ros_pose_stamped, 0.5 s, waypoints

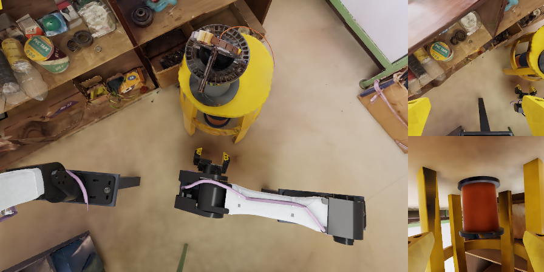R 154 -40 126, 84 -7 -53, 11 99 5, 93. L 273 355 785, 43 0 -90, 2 -100 1, 94. Camera 57 -12 1041, 18 2 -98, 9 -100 0
right_pose: {position: {x: 0.1544, y: -0.0396, z: 0.1261}, orientation: {x: 0.060, y: 0.873, z: -0.007, w: 0.484}}
right_gripper: {position: 0.0929}
left_pose: {position: {x: 0.2729, y: 0.3547, z: 0.7846}, orientation: {x: 0.976, y: 0.009, z: 0.219, w: 0.004}}
left_gripper: {position: 0.0944}

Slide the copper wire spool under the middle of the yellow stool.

right_pose: {position: {x: 0.1460, y: -0.0330, z: 0.1392}, orientation: {x: 0.058, y: 0.879, z: -0.007, w: 0.474}}
right_gripper: {position: 0.0944}
left_pose: {position: {x: 0.2728, y: 0.3546, z: 0.7846}, orientation: {x: 0.976, y: 0.010, z: 0.220, w: 0.004}}
